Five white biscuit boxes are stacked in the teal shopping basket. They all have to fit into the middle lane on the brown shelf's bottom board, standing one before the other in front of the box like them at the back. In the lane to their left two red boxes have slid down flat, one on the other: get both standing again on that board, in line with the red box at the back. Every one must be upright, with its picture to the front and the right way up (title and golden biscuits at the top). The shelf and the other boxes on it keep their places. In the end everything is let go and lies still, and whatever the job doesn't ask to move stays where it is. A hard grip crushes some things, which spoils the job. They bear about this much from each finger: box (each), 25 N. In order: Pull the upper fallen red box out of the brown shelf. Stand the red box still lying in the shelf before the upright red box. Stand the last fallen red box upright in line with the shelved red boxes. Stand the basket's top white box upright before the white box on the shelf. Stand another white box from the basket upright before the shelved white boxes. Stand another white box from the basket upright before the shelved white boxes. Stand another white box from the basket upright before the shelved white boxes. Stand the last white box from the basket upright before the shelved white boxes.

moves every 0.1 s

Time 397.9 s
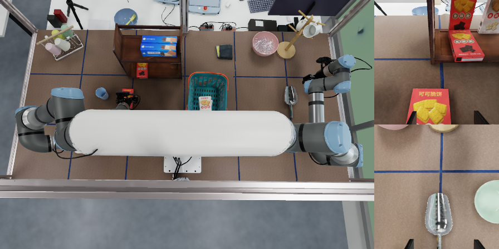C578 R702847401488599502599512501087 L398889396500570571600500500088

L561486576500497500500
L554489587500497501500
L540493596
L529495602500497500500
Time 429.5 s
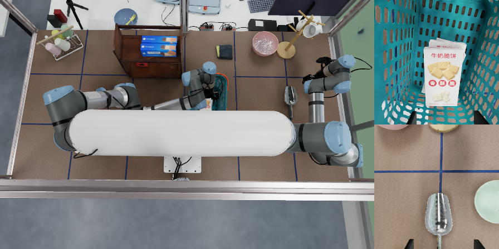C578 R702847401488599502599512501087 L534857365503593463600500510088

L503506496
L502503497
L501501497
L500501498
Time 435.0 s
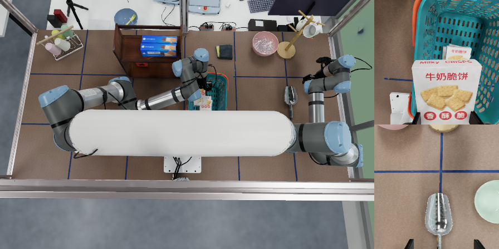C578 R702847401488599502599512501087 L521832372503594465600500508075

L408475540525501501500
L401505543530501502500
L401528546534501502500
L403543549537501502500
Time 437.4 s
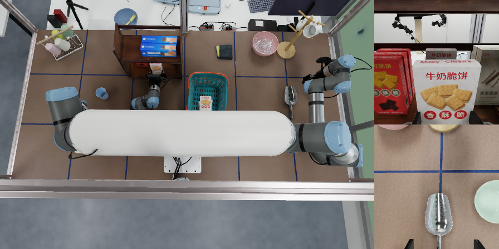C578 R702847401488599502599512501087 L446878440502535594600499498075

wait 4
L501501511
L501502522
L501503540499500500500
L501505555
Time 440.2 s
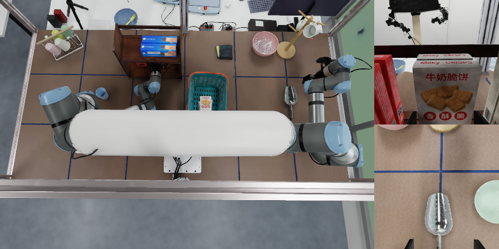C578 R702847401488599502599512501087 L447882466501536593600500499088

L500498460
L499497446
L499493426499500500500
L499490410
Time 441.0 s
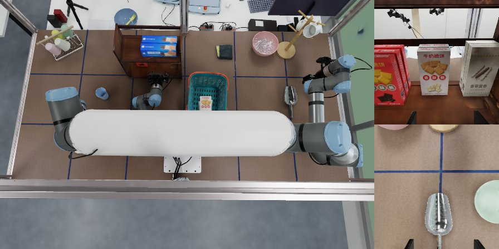C578 R702847401488599502599512501087 L452874433501551586600500498088

L554431424448499500500
L558427427445499500500
L566428428446499500500
L571431428448499500500
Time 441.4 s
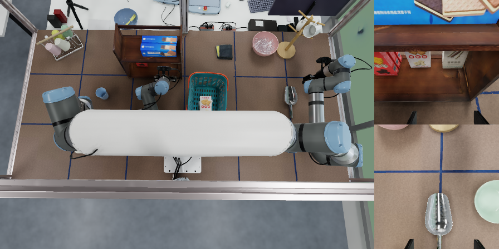C578 R702847401488599502599512501087 L465860418501580560600500498088

L578437429451499500500
L584442430455499500500
L590449431459499500500
L593455433462499500500
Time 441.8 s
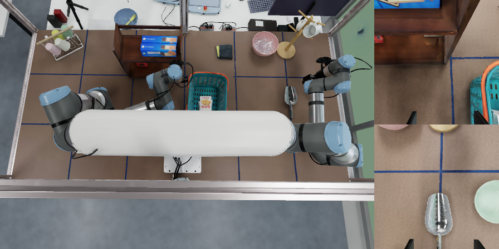C578 R702847401488599502599512501087 L484846401500597524600500499088

L596461434465500500500
L598465435466500500500
L599480436467500500500
L600493436467500500500
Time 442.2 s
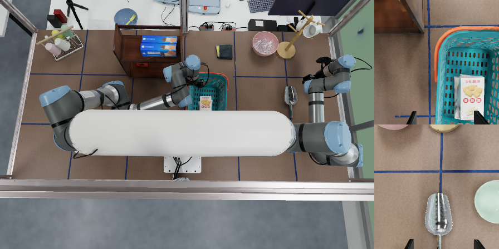C578 R702847401488599502599512501087 L511837383500600491600500499088

L588525443471500500500
L575551450475500500500
L555578463481500500500
L538596472486500500500
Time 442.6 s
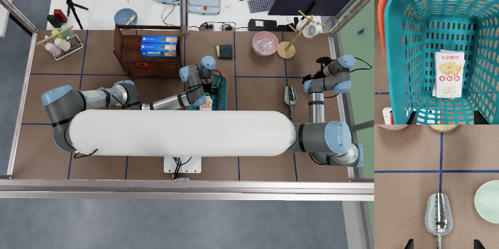C578 R702847401488599502599512501087 L529847372500595470600500499088

L525600481490500500500
L516598486493500500500
L509583490495500500500
L503570493497500501500
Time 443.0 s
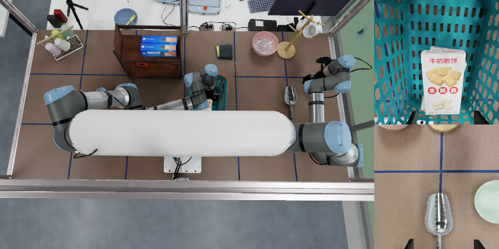C578 R702847401488599502599512501087 L535869368500593463600500499088

L500548495
L499531496
L498517497
L498510498
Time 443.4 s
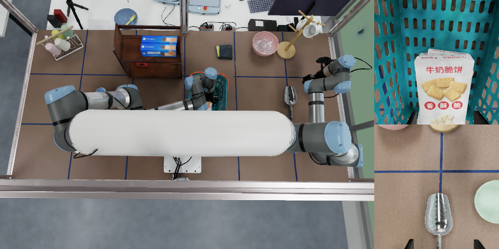C578 R702847401488599502599512501087 L535878367499593462600500499088

L498505499
L498504499
L499503499
L499502499
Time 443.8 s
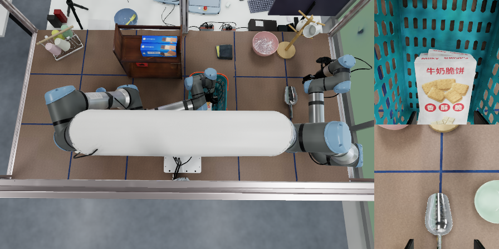C578 R702847401488599502599512501087 L535879367499593462600500499088

hold
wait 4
L501506500
L501513500500499499500
L501515500
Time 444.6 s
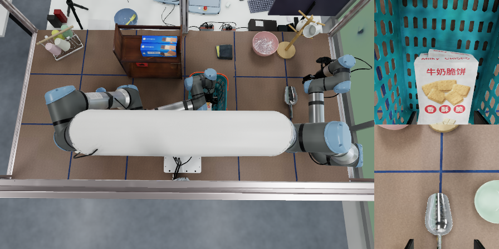C578 R702847401488599502599512501087 L535881367499593462600500499088

L500515499
L500510499500499500487
L500506499500500500487
L500503500500500500487
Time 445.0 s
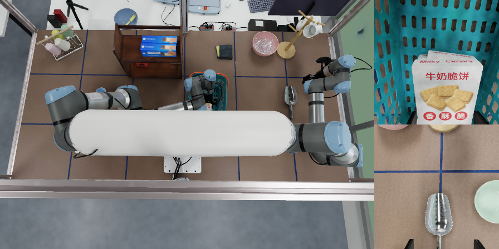C578 R702847401488599502599512501087 L535883367500593462600500500084

hold
L499491501500500500495
L498481501
L493462503
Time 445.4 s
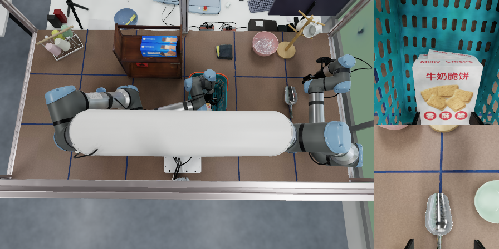C578 R702847401488599502599512501087 L535882367500593462600500500075

L488445506
L481424509
L476408511
L472396512
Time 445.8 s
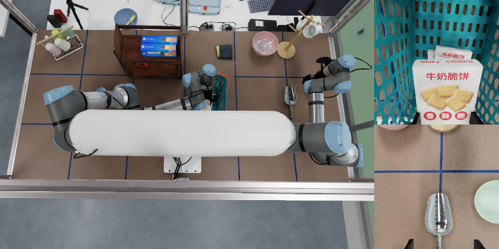C578 R702847401488599502599512501087 L531866368500593462600500500075

L469389513
L461389516503500500500
L455390518505500500500
L439406525512500499500
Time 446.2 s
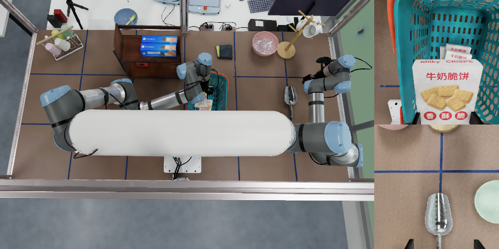C578 R702847401488599502599512501087 L522840372499593464600501500075

L424424531518500499500
L409456537525500499500
L399483542530500500500
L397509546536500500500
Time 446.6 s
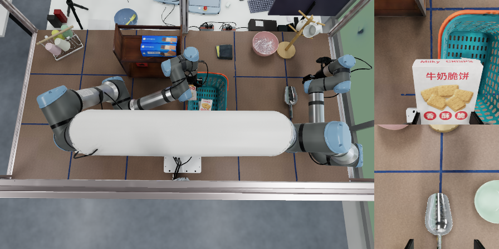C578 R702847401488599502599512501087 L502828381500598482600500499075

L398526550540500500500
L404540555544500500500
L411549557546500499500
L419557561549500499500
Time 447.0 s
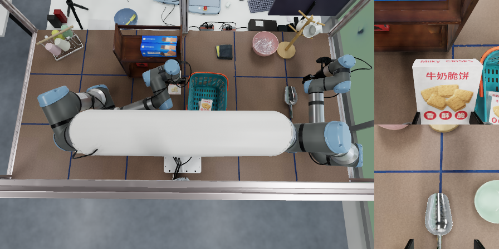C578 R702847401488599502599512501087 L478838394500599517600501499075

L426562563550500499500
L432566566552500499500
L436569567553500499500
L441570570553500499500
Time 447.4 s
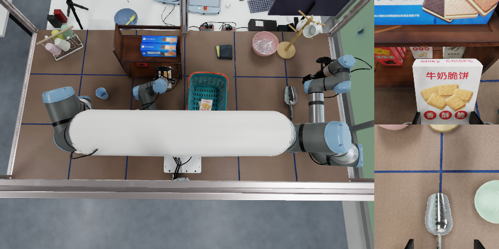C578 R702847401488599502599512501087 L464852408500585552600500499075

L443571572552500499500
L450564572548500499500
L457558571544500499500
L467544561534500500500
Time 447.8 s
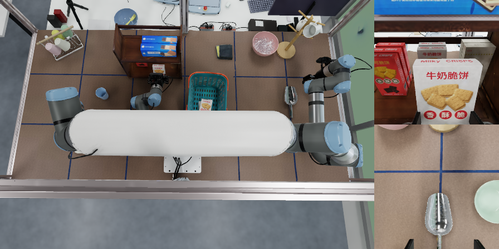C578 R702847401488599502599512501087 L451871429501553585600500498075

L476533552527499500500
L486520535517499500500
L492511523510499500500
L496504513506500500500
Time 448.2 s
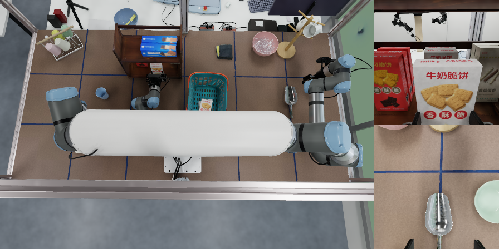C578 R702847401488599502599512501087 L446878438501537593600500499075

L498501507
L500499504
L500498503
L501498502
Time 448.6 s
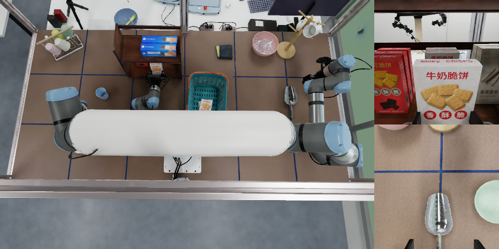C578 R702847401488599502599512501087 L446878439501535594600500499075

L501498501
hold
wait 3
L500501513
L500503526499500500500
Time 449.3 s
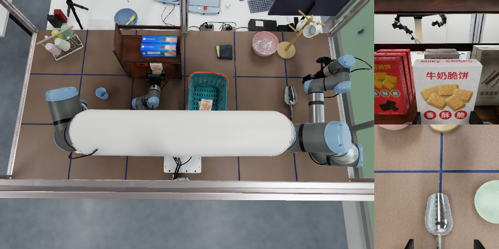C578 R702847401488599502599512501087 L446878441501535594600500499075

L500506543
L500508555
L500508556
L500507552499500500500
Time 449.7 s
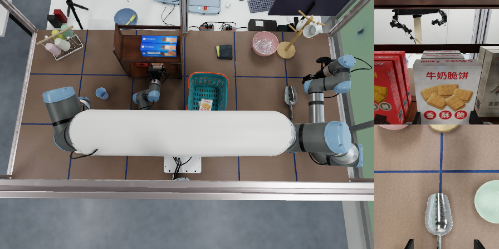C578 R702847401488599502599512501087 L447879452501536593600500499075

L500507538
L499507525
L499508514
L499509507
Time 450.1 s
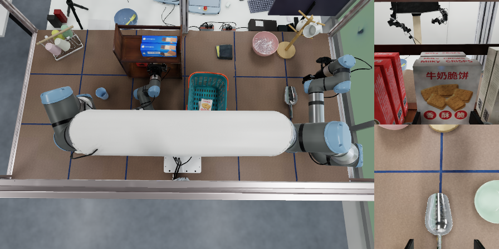C578 R702847401488599502599512501087 L447881459501536593600500499075

L500507503
L500505501
L500503500
L500502500
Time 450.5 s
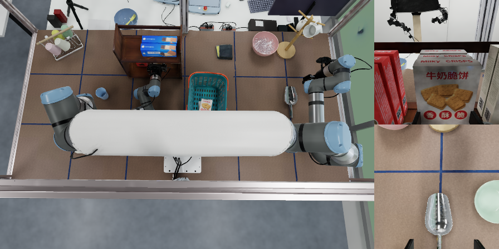C578 R702847401488599502599512501087 L447882460501536593600500499075

hold
hold
L500502500500500500513
L500502501500500500513
L500501501500500500513
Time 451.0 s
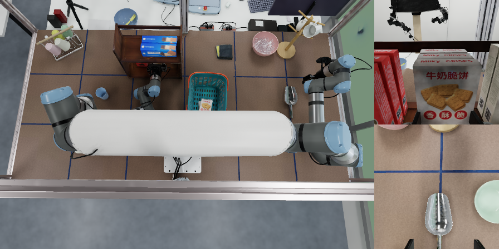C578 R702847401488599502599512501087 L447882460501536593600500499079

L500501500500500500513
L500500489500500500505
L500499478
L500497461
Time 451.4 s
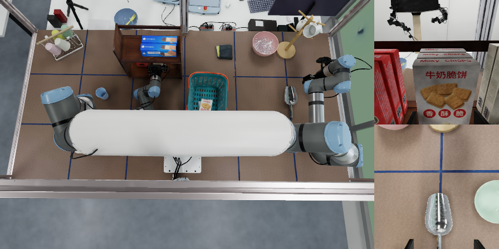C578 R702847401488599502599512501087 L447882458501536593600500499088

L499495447
L502487429496500500500
L506480415492500501500
L521464413479502502500
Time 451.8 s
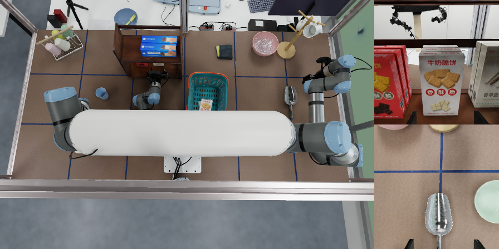C578 R702847401488599502599512501087 L448880443501539592600500499088

L534449416467503503500
L546438422456504504500
L553430425448505505500
L558427428446504505500
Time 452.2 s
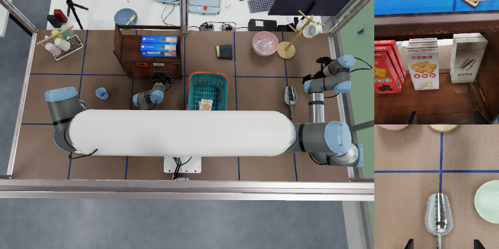C578 R702847401488599502599512501087 L459867424502567574600503495088

L563426428445504505500
L570431428448504505500
L575435429451504504500
L582441431455504504500
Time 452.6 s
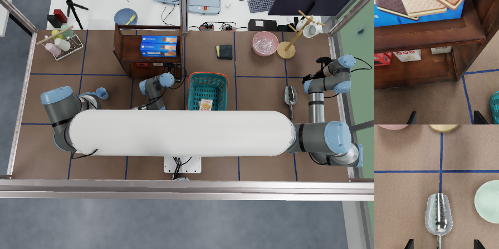C578 R702847401488599502599512501087 L476851407500592538599504489088

L587447432459504503500
L592454434462503504500
L595458435465503503500
L597466435466503503500
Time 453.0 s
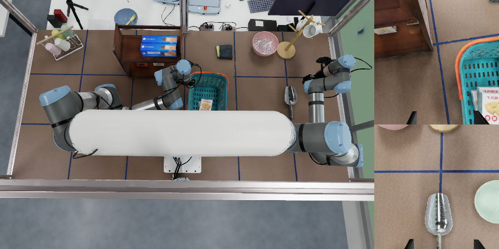C578 R702847401488599502599512501087 L497841392498600507599503485088

L599472435467503503500
L595496435469503503500
L591516435470502503500
L573547443475502503500
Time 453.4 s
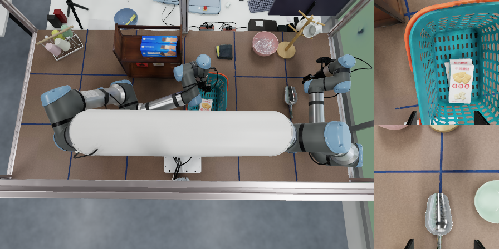C578 R702847401488599502599512501087 L520839376495598480598501482088

L556572451480502502500
L538591461485501501500
L525604468489501501500
L516603475492500501500
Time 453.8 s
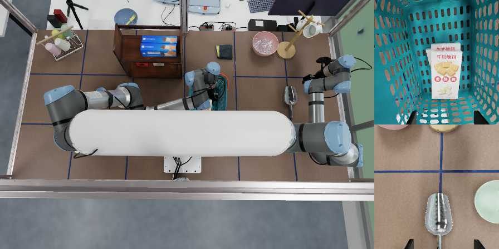C578 R702847401488599502599512501087 L532858366494594467598500481088

L509600479494500501500
L504584485496500501500
L501569489
L499548493
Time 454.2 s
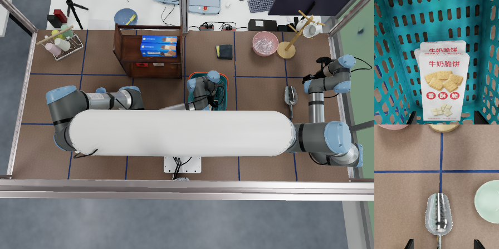C578 R702847401488599502599512501087 L534879363493593463598500481088

L498530496
L498517497
L498509498
L498505499
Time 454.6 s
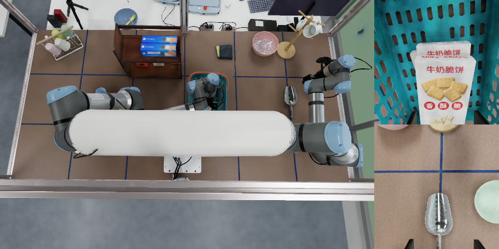C578 R702847401488599502599512501087 L534884362493593463598500481088

L498504499
L498503499
L499502500
hold
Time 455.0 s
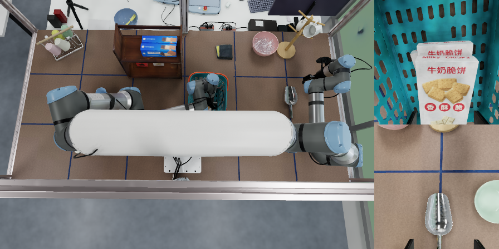C578 R702847401488599502599512501087 L533885362493593463598500481088

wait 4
L500506500
L500514500500501500500
L500515500
L501515499
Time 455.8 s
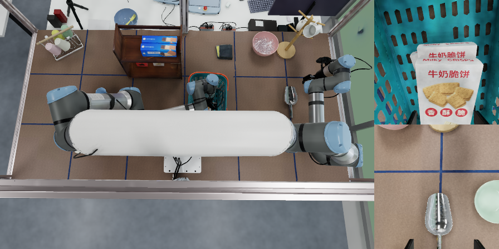C578 R702847401488599502599512501087 L533888362492592463598500481088

L501509499500501500487
L502503499500501499487
L502500499500501499487
L502499499
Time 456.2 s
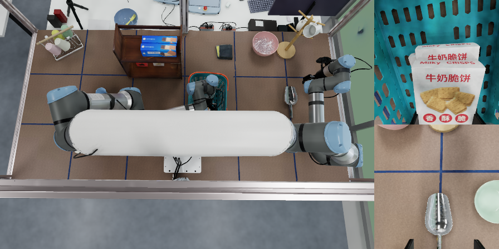C578 R702847401488599502599512501087 L533889362492592463598500480077

L501490500500501500495
L500480501
L496463504
L492448508
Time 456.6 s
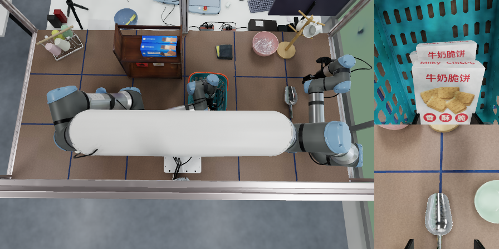C578 R702847401488599502599512501087 L533885362492592463598500479075

L486428513
L481414515
L477403517
L475395518
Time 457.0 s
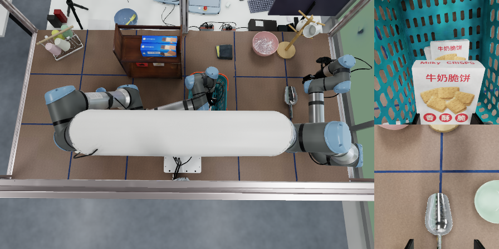C578 R702847401488599502599512501087 L529866365492592463598501479075

L472392520501499499500
L471390521
L461395525506499498500
L451401529509499498500
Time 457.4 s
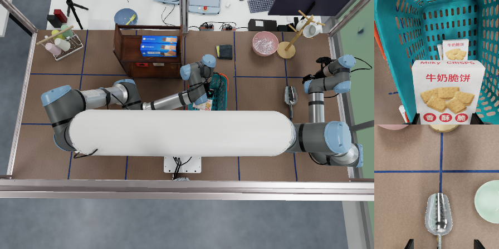C578 R702847401488599502599512501087 L522841371492593464598500480075

L433425534517499498500
L418447539523498498500
L407478542528497497500
L402501545532497497500
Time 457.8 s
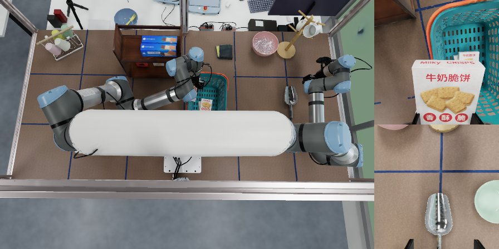C578 R702847401488599502599512501087 L507827378494597477598501481075

L403521548537496496500
L405534551540496496500
L412544555543496495500
L418552556545496495500
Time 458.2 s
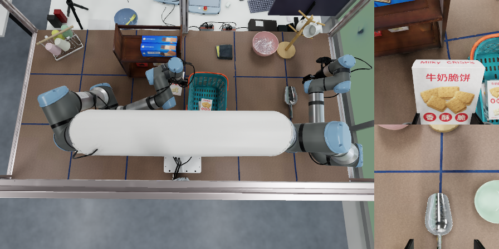C578 R702847401488599502599512501087 L481836392498599513599504485075

L426558559547495494500
L431562561549495494500
L437565563550495493500
L440567565551495493500
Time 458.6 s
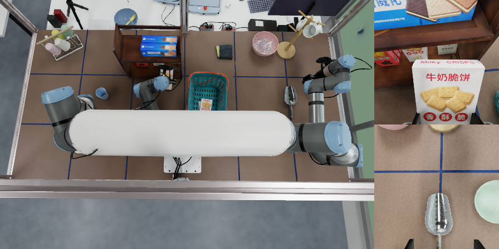C578 R702847401488599502599512501087 L464851408501586551599505490075

L444568568550495494500
L446568570550495494500
L453562569545495495500
L460555567541496495500
